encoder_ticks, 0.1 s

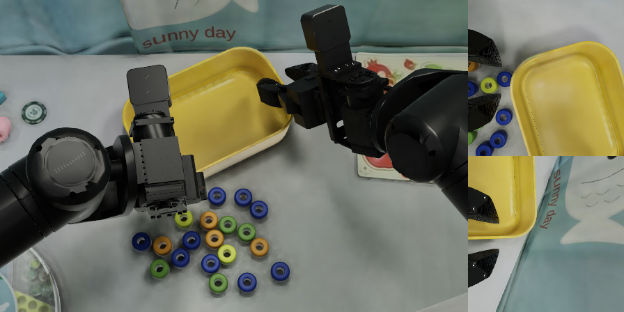R joints -30 -14 36 -85 -42 50 -17, 584 -18 59, 64 31 -70, 38 -92 -7, 37. L joints -48 45 -70 -101 130 28 75, 402 152 49, 17 2 -98, 9 -100 0, 39. Camera 141 85 859, 37 -3 -93, -8 -100 0
1703,1893,2453,1081,1572,2618,1853,37,1503,2564,1247,894,3527,2364,2897,39

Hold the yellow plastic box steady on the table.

1688,1887,2477,1104,1558,2599,1848,36,1503,2561,1244,905,3521,2365,2891,38
